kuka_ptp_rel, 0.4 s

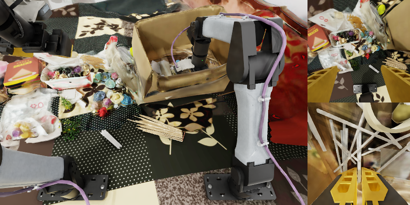R joints 10 131 110 -69 2 -91, 438 -181 46, 1 -4 -100, 98 19 0, 6. L joints 12 77 95 -82 6 12, 276 289 295, 45 -2 -89, -3 -100 0, 93. Camera -86 4 548, 61 0 -80, 0 -100 -1

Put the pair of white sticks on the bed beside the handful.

R: PTP_REL {A1 1.19, A2 -9.44, A3 4.74, A4 -9.06, A5 -2.20, A6 4.03}
R: GRIP(0.8)
